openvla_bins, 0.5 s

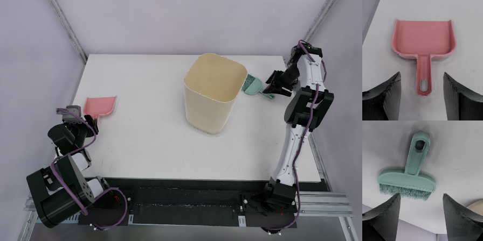R 414 -158 974, -12 40 91, -42 81 -41, 55. L -390 -3 862, -6 -73 68, 100 -7 2, 56. Camera 835, -1 -50 -87

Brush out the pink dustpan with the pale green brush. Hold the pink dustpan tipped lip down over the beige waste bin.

134 123 136 130 133 151 142 128 128 128 128 128 128 144
